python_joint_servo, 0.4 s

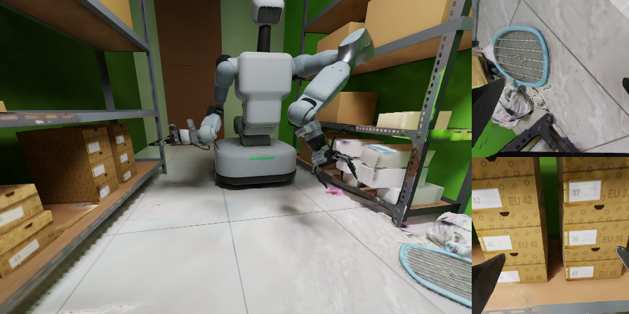R joints -107 82 47 116 26 15 80, 69 -619 233, -8 -99 -15, -100 9 0, 101. L joints -29 -76 103 -90 -126 42 -59, 533 132 141, 45 36 -82, -64 -52 -57, 101. Camera 1021 -325 401, -95 15 -27, 16 99 -1
right.servo_j([-1.860, 1.432, 0.819, 2.028, 0.456, 0.257, 1.399])
right.gripper.move(0.101)
left.servo_j([-0.510, -1.332, 1.796, -1.578, -2.197, 0.731, -1.037])
left.gripper.move(0.101)

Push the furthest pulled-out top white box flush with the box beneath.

left.servo_j([-0.707, -1.341, 1.979, -1.731, -2.185, 0.723, -0.827])
